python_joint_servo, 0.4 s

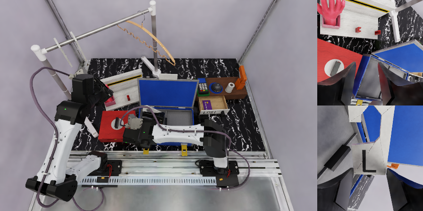R joints 79 111 90 -66 60 3, 203 3 171, 86 -14 -49, 46 -17 87, 57. L joints -13 57 73 -52 -8 -44, 268 248 296, 81 -4 -58, 32 -80 50, 37. Camera -171 12 947, 50 0 -86, 0 -100 0
right.servo_j([1.386, 1.940, 1.579, -1.160, 1.048, 0.052])
right.gripper.move(0.057)
left.servo_j([-0.228, 0.993, 1.271, -0.915, -0.143, -0.766])
left.gripper.move(0.037)

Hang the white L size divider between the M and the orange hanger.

right.servo_j([1.425, 2.026, 1.538, -0.681, 1.312, -0.520])
right.gripper.move(0.043)
left.servo_j([-0.224, 1.154, 1.452, -1.174, -0.037, -1.050])
